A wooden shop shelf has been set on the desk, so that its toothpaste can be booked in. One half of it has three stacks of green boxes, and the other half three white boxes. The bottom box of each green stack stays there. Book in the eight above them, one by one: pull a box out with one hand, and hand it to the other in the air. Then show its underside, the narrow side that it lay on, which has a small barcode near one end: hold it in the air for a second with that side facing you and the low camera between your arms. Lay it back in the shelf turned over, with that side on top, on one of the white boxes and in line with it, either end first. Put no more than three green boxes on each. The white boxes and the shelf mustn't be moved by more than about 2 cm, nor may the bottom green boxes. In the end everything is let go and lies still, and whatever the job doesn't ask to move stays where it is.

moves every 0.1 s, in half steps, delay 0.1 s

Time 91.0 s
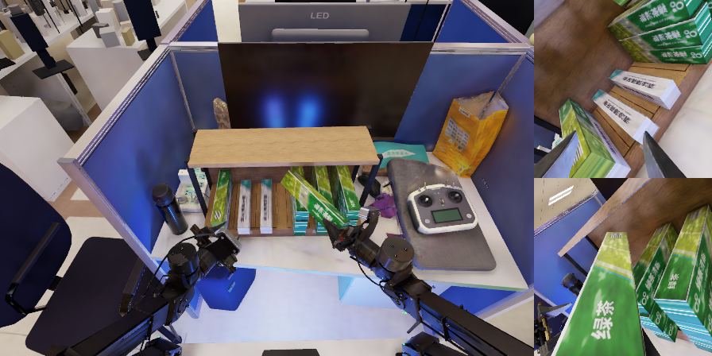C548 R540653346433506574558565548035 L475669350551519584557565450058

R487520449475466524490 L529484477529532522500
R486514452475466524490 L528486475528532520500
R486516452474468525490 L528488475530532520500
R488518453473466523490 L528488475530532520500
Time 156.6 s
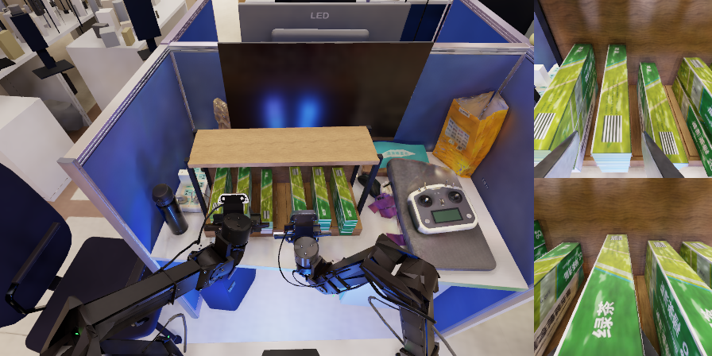C548 R526677370498510599600500502033 L480658361500535594600500500053

R503492486498488510490 L504502494502520521500
R501494482497482512490 L503502492504526524500
R502494480496480515490 L504500489506530528500
R502490475495478519490 L508500488507532532500
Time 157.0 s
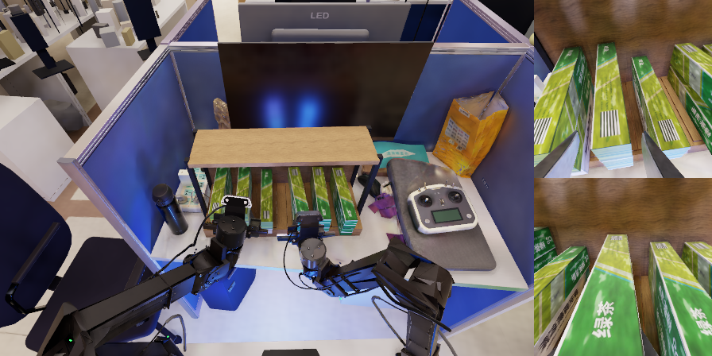C548 R527674367488510599599507511033 L480659359509535593598513485053

R502488471492474523490 L510500487510532533500
R504488468491470524490 L509502485512534532500
R503488466489468524490 L508502483514534531500
R504490463490468526490 L508502483515534530500
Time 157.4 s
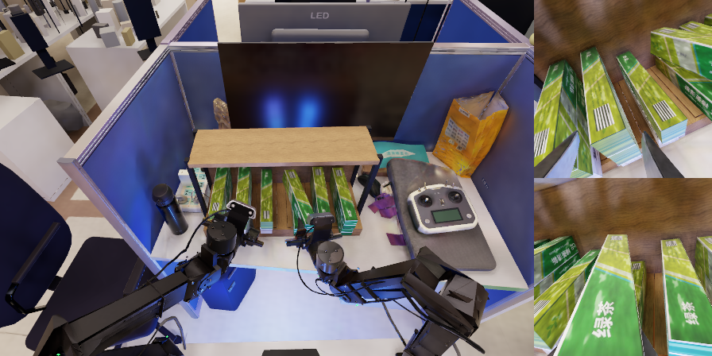C548 R528670361470511595594523527033 L481660357522533592588533467053

R502492460488466527490 L510502483517534530500
R503490457486466528490 L509502481519534529500
R502490455483464527490 L511502480520534526500
R502490455483464527490 L510502478520534526500
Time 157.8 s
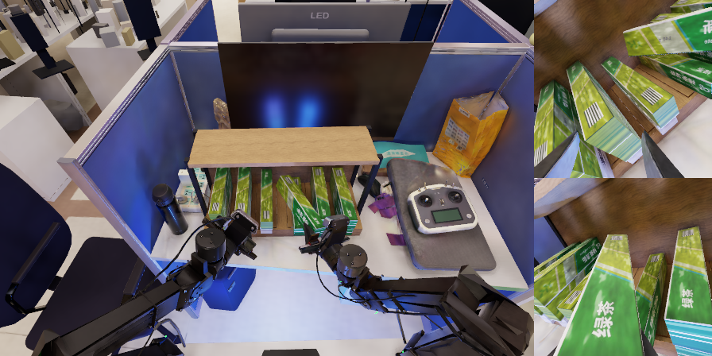C548 R531667354451510587581541541033 L482662353536530589573551454053

R502494454481462526490 L512500477524534525505
R503496453480462524490 L512500477524534525505
R503498451478462525490 L511500476526534524500
R503500451477462523490 L512500473527534523500
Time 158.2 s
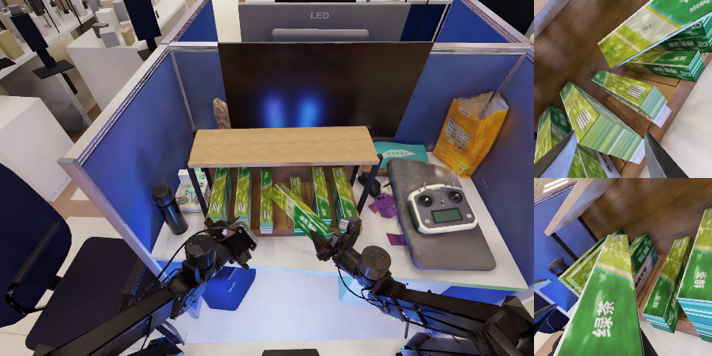C548 R533664346432508573563558551033 L484663349550525583553567448058

R501500452475462524490 L512502473528534520500
R501500452475462522490 L513500475530534520500
R503500451472462521490 L512498473532534519500
R503500453469464520490 L513498470531534517500
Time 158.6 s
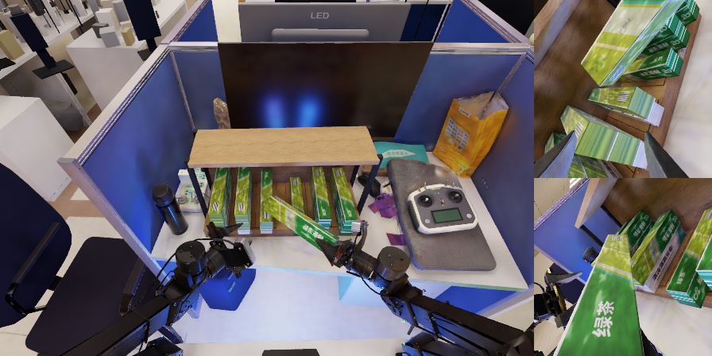C548 R535663338417506556542573553033 L485664344563519575534580451058

R502504455468464521490 L513498470533534516500
R502506455467466519490 L513498470532534514500
R501502458466468517490 L511498471534534514505
R502500460466468517490 L511498471533534512505
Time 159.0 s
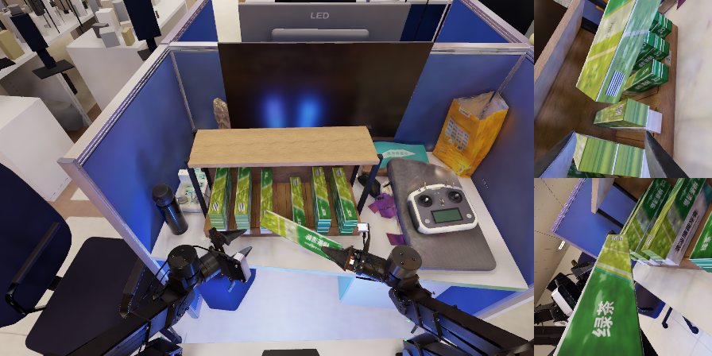C548 R536662331408504539522587544033 L487664340576513564517591462060

R502502464463470516490 L511496471535534511500
R501502467463470516490 L511494469535534511500
R499504472464472511490 L509494470534534509500
R496504476469476509490 L508496473531530506500
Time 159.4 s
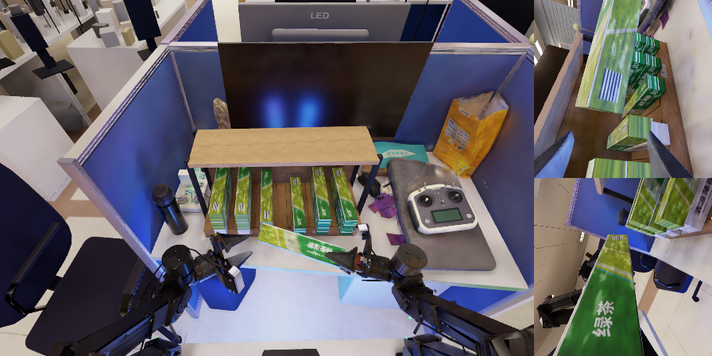C548 R536662325402501522507596527033 L488664335587506549505597478062

R497504484476484506490 L506498480524522505500
R497504488477486503490 L506496480523522503500
R495508489476484504490 L506498480525524502500
R496510491481488502490 L504496485520518502500
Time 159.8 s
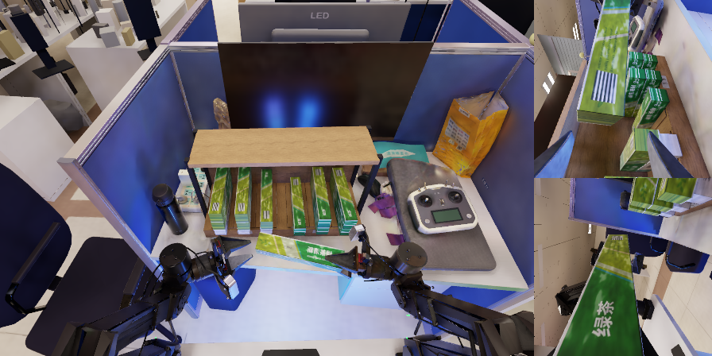C548 R535663323401500513502599514034 L489664332593502536501600491062

R494508492485490500490 L503494486518514501500
R492510492485490500490 L502496488516514502500
R495512493485492500490 L502496490512510502500
R498508494491496500490 L501498493506506499500
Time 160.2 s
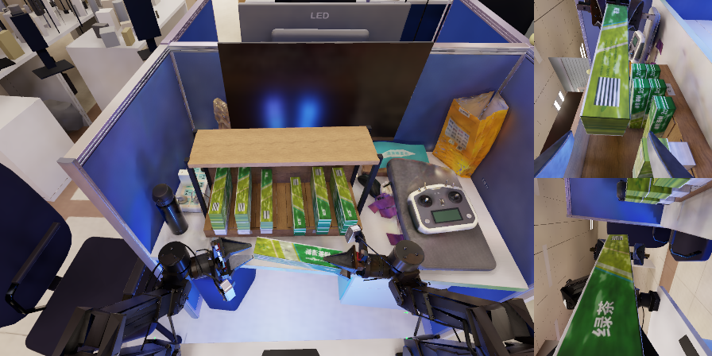C548 R535663322400500509501600508034 L490663331596500529500600500062

R498504496 L500500496
R499506498
R499508498493498499490
R499508498493498499490
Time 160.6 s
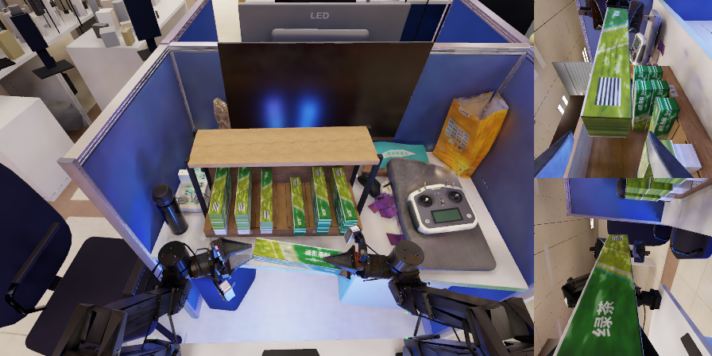C548 R535663322400500509501600508034 L490662330596499528501600502062

R499506498
R499504498
hold
hold
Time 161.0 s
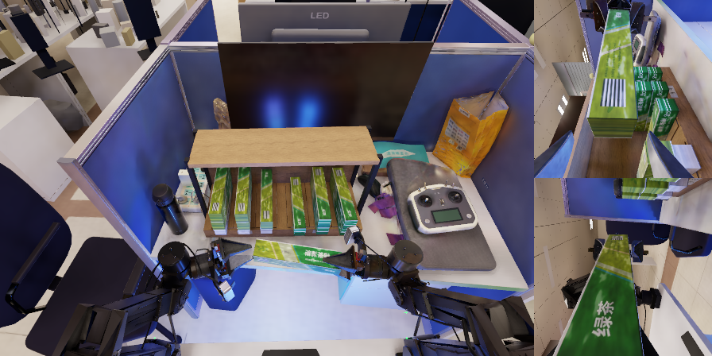C548 R534664322400501508501600506034 L490663330596499528501600501062

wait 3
L515500504503506501500
L529502507507512501500
L535500506510514502500
L537496504510512502500
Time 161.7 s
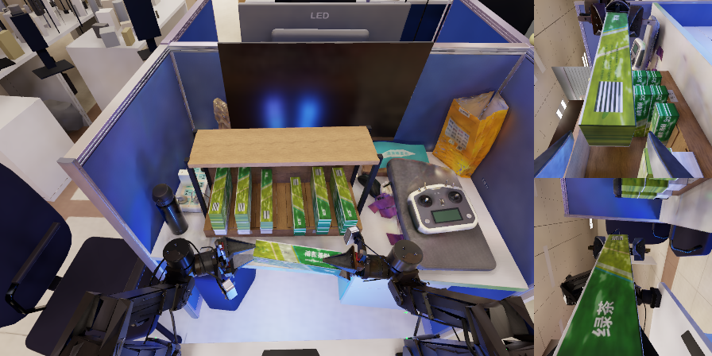C548 R534664322400501508501600505034 L494663331597499522500600503062

L522496501507508501500
L518500501
L520500500
L518498501
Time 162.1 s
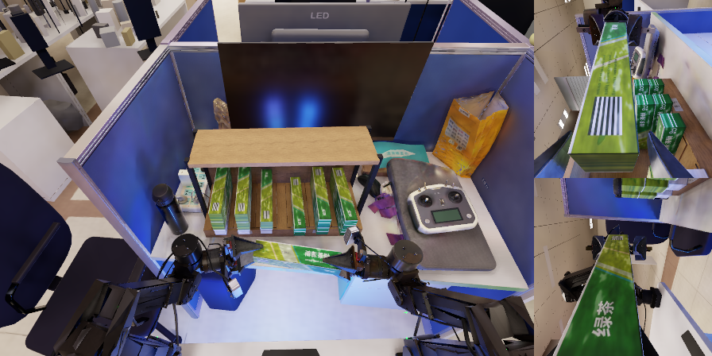C548 R534664322400501508501600505034 L498663330598499518500600505062

L514498503502496499494
L514498503502498499494
L514498503
L513498501502498499489
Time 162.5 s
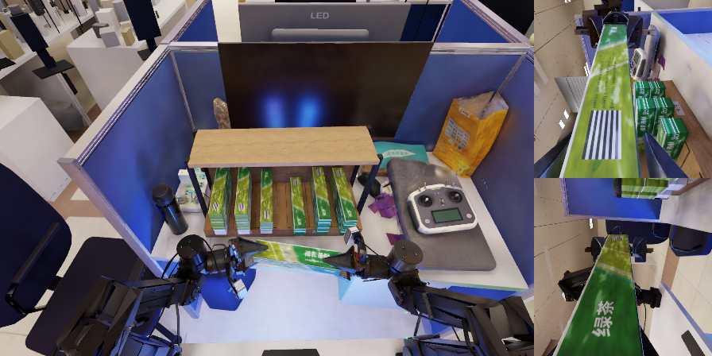C548 R534664322400501508501600505034 L501664330598499518500600505057

L514498503502498499489
L510498502500498500460
L505498502500498500460
L503498503500498500464
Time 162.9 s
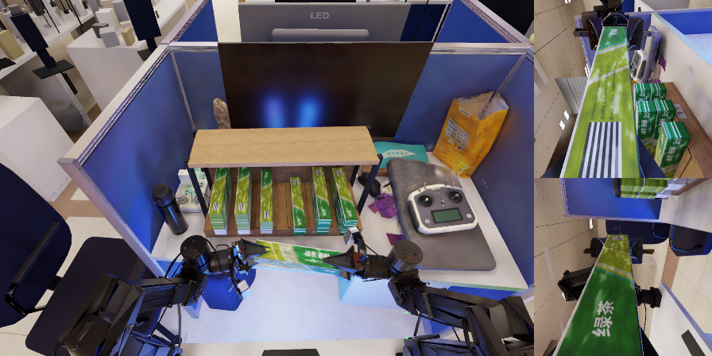C548 R534664322400501508501600505034 L503663330598499518500600506033

L503498503500498500467
R500500500503500501526 L503498503500498500467
R500500500503500501526 L503498503501498502467
R500500500500500500517
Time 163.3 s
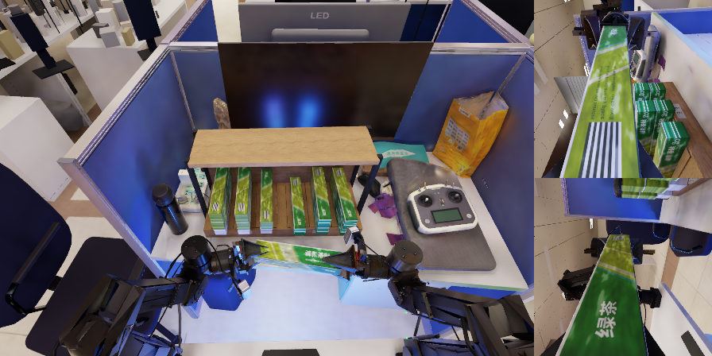C548 R534663322400500508500600507056 L503664330598500519499600504033

L501494502
L500494500
L500494500
L500494500
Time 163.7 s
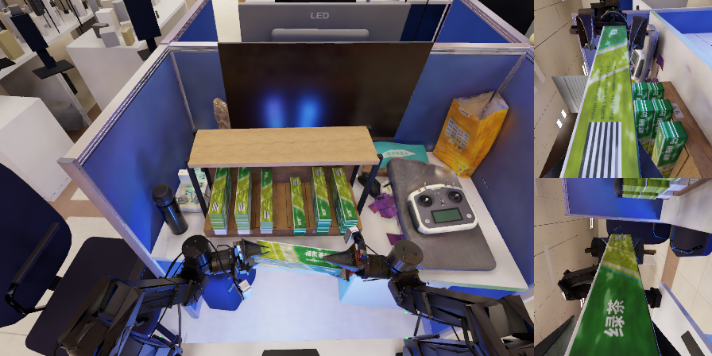C548 R534664322400500508501600506058 L503664330598500519499600505033

hold
hold
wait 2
R514500503500506500500
R528500505501514502500
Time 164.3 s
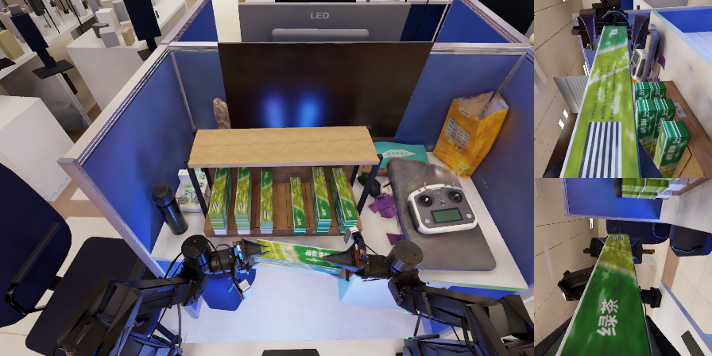C548 R535664322400500509501600506058 L503663330598500519499600506033

R544498507501524502500
R553494507501528502500
R557496510501528502500
R556500508497528503500
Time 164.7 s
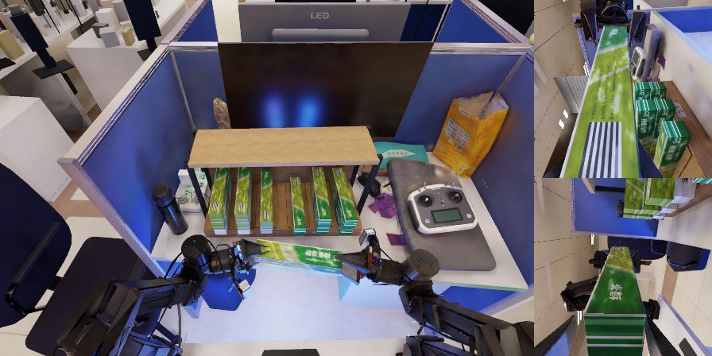C548 R545663324403499526501600507058 L503663330598500519499600506033

R548498510501526502500 L500502504493494499490
R540496513506524499500 L500502509486486497490
R535502520507522497500 L497504514475476498490
R530504524511522495500 L495506518471472498490
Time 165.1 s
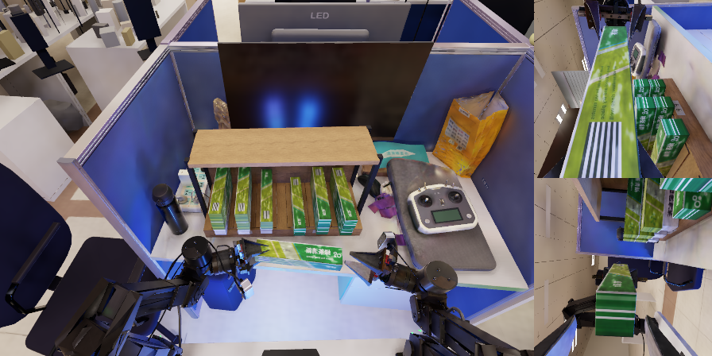C548 R553663326409498541502600509058 L503663331596500526500600500033

R523506527514522492500 L492510523466470497490
R519506529518522490500 L494512527463468496490
R516510532519522488500 L495510528464466492490
R512510532521522484500 L493510529464466492490
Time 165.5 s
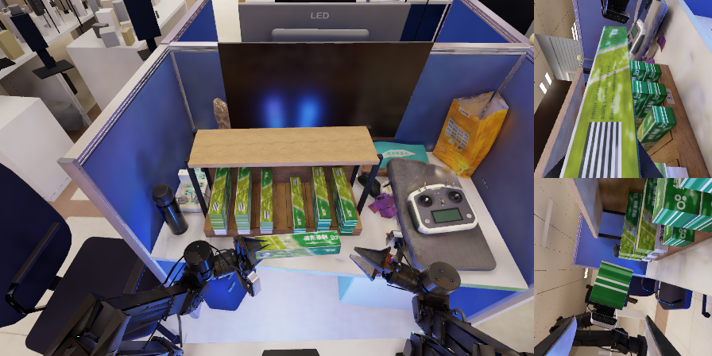C548 R557665331415499552509598517058 L503664336590505544504598481033

R507510532524522481500 L491508530465468489490
R504512533524522479500 L492504532467468488490
R502514534523522477500 L493500534468466486490
R499514533525522476500 L494498535469466485490
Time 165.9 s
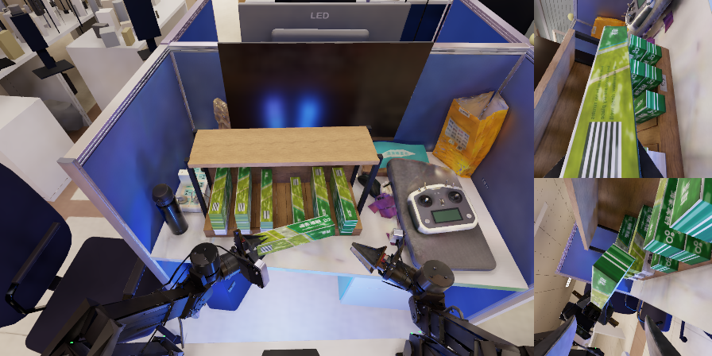C548 R557667336422502562524593528058 L502666341579511560515592463033

R495514535526522474500 L494498535471466482490
R494510535528524470500 L494496535472468481490
R493508534528524468500 L494498535472468480490
R493508534528526468500 L494498535472468480490
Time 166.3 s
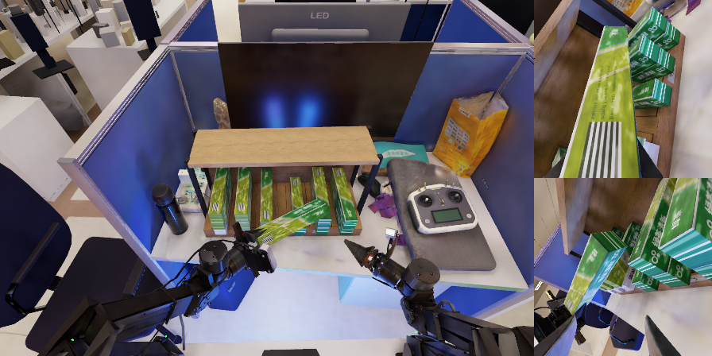C548 R555671342430506572544582536058 L501666347567517573532582452033

R493508534527526467500 L494498535473466479490
R493506534527528467500 L494498535474466476490
R492504532525528467500 L494498535476466475490
R493504529522530466500 L494498535475466474490
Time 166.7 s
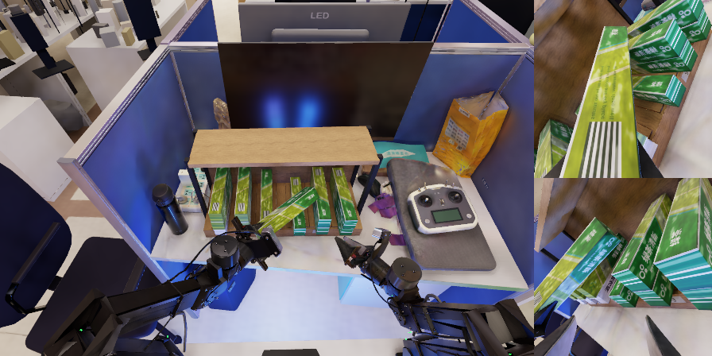C548 R552675347443510582566565538058 L500666353552523582552568448033

R493502529522530466500 L493496534477468473490
R495504528520530465500 L493498534479466472490
R493502525518530466500 L494498531481466471490
R494502522517530469500 L494498531483466470490
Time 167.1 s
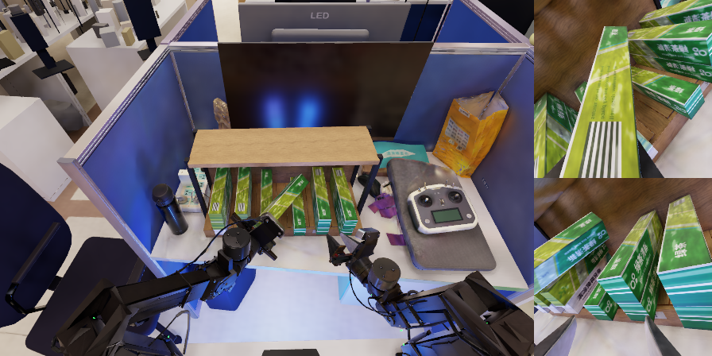C548 R548677352459512591584543532058 L499666359538528588571552453033

R495504519513530470500 L493498529485466470490
R495502519513530470500 L495500528485466470490
R496502517511530471500 L494500527486466469490
R499502513509528474500 L493500525488466468490
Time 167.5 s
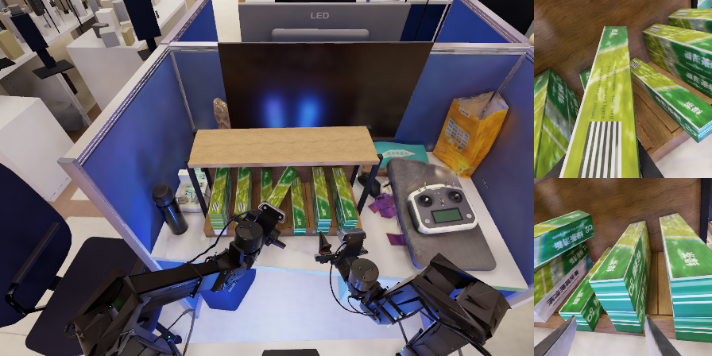C548 R546680355477512597595523520058 L499667364525531592587534465033

R501498508506520484500 L494500516492476477490
R503500507505516487500 L492500512495478478490
R499502507504516485500 L493500514494476476490
R498500505503514488500 L493498514496476480490
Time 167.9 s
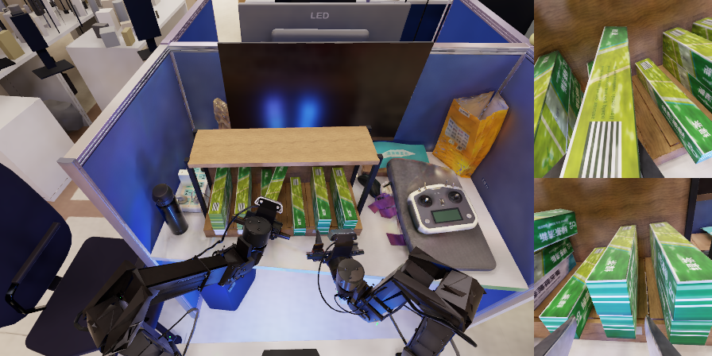C548 R545681357489511599599510510058 L499667367516533593595519476034

R500500504502516488500 L493498514497474477490
R500504504502516488500 L493500514498472475490
R502506504502514488500 L490500513498472475490
R502504504502512490500 L489500509499474478490
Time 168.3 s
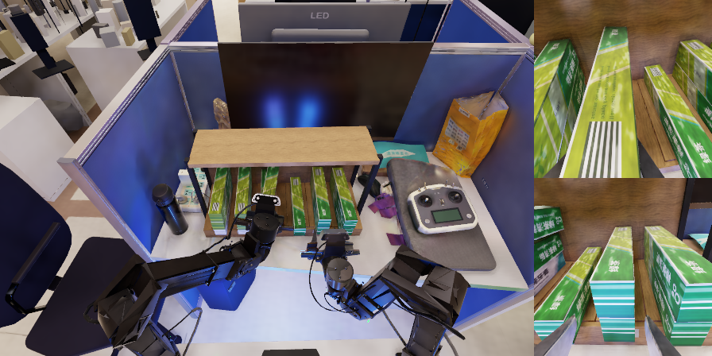C548 R544682357498511599600502502058 L498668369507534594599505491034

R503498501502508495500 L492500506499482487490
R504496498 L493498503500490496490
R504496500 L494498502
R503496501 L494498502
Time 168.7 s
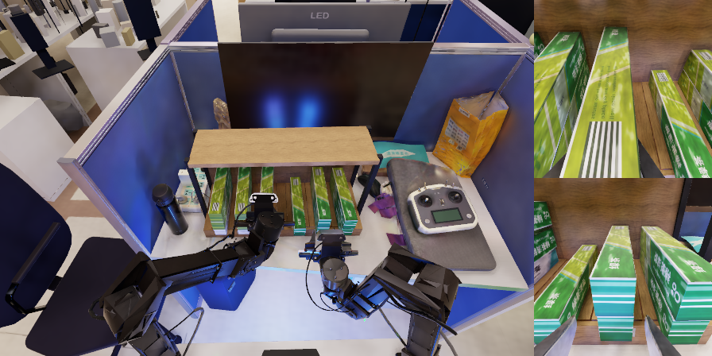C548 R544682358501511599600499499058 L498668369503535594600500496034

R502496499 L494496502
R504496498 L494496502
L496496502
L498498501
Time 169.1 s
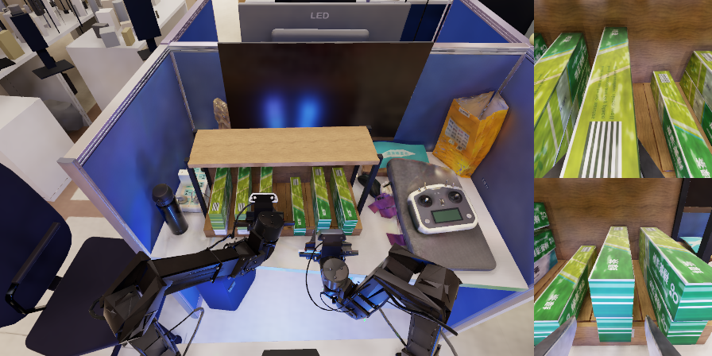C548 R544682358502510599600499499058 L498668370502534594600500498034

hold
hold
hold
R498500516 L501504502
R499500533 L501508502499500498490
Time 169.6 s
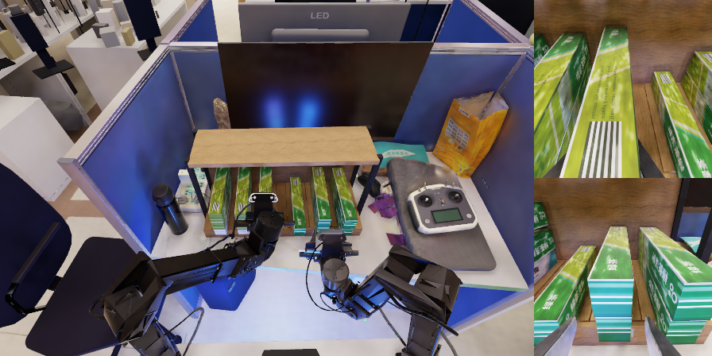C548 R544681358502510599600499498058 L498668370501534594600500498034

R499504548 L501510502
R498506555 L501510502
R495508554 L499512503
R495508550 L498512501
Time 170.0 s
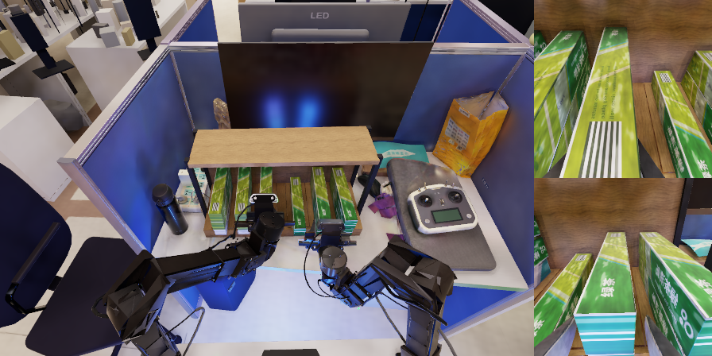C548 R545681368503509600600501497058 L498669370501534594600500499034

R495508535498498496494 L500508500499500498520
R497508523498498496494 L500506500499500498520
R497506514498498496469 L500504500499500498517
R498506510497498499472 L501510497
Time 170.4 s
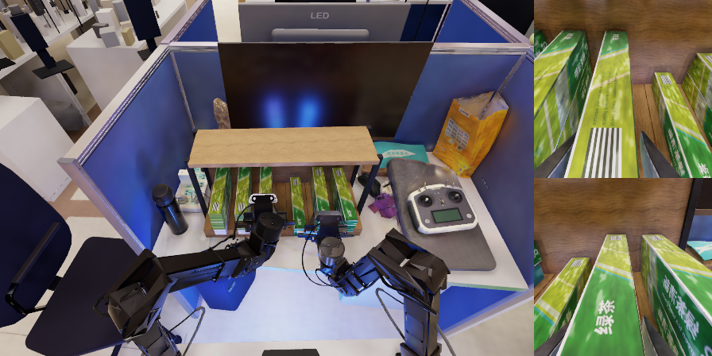C548 R544681373503509600600500497040 L498669371501533595600497500053

R498506505497498499484 L500506489
R497506503497498499490 L500502480495502504500
R498500501497498499491 L500488470495502504500
R497494499497498499491 L497480464
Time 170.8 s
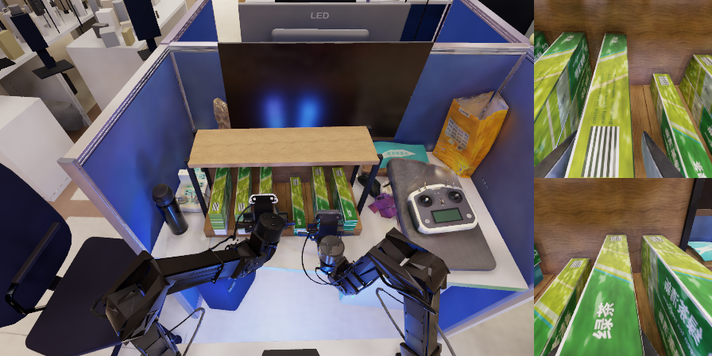C548 R544681374503510600600500497034 L498667368501533595600497500053

R498494501499498498492 L495488474
R499492498 L496492480495500504500
R499488498 L497492482495502504500
R499486498 L498488481
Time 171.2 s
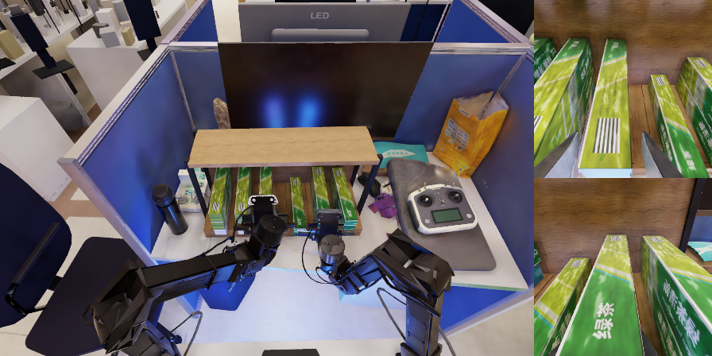C548 R545680373502511599600499498034 L498662364501533594600498499053

R497486499 L497492484
R497484499 L498496486
R496484500 L497496488
R497482499 L498494490
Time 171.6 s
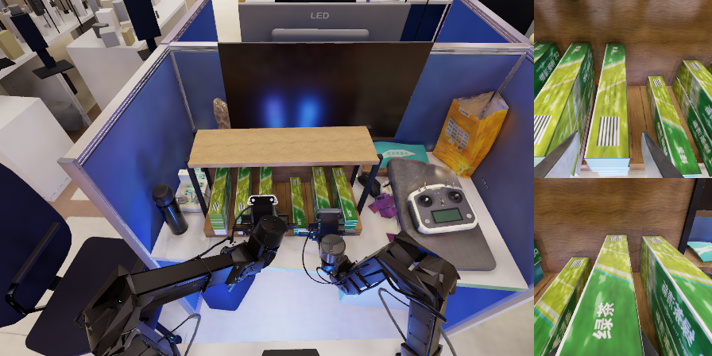C548 R544680373502512599600499498034 L498659362502533594600498499053

R497482499 L498494490
R497484499 L498498490
R498486501 L499502492
R500488500 L498506496
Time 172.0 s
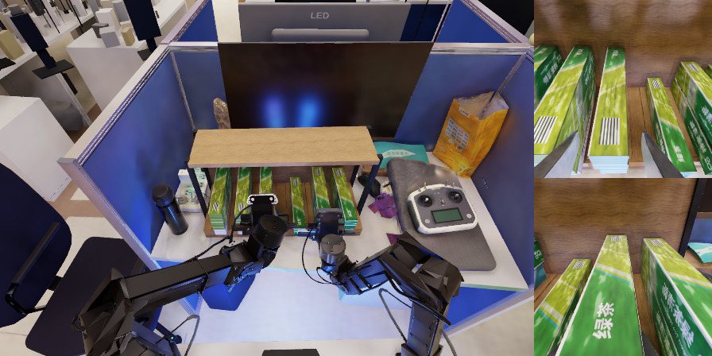C548 R544679372502512599600498498034 L498657361502533594600498499053

R501488502 L498508496
R499488503 L498508496
R499488503 L498508496
R499488503 L499506498
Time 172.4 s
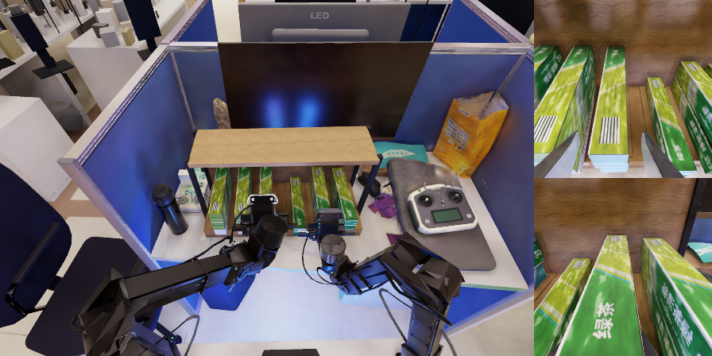C548 R544679372502512599600498498034 L498658361501534594600498499053

R499490503 L499504498
R499492503
R500496500
hold
